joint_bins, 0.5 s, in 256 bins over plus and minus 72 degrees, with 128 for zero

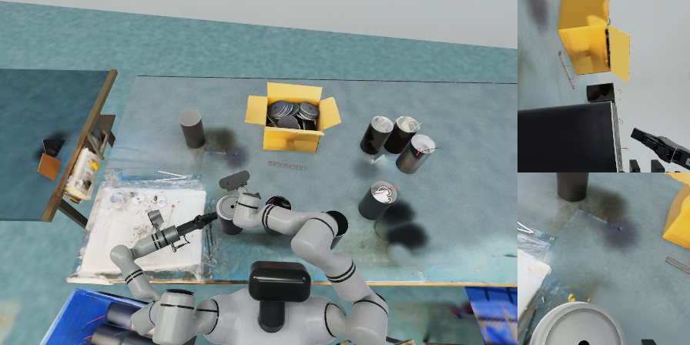R joints -36 -88 -15 -64 -48 -52 233, 412 76 205, 51 2 -86, 35 -92 19, 0. L joints -5 -108 48 76 75 100 -182, 342 202 196, 50 -86 -8, -5 -12 99, 18. Camera -82 45 1189, 53 0 -85, 2 -100 2

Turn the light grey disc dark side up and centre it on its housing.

126 122 130 137 128 127 123 0 129 126 126 116 127 128 133 75
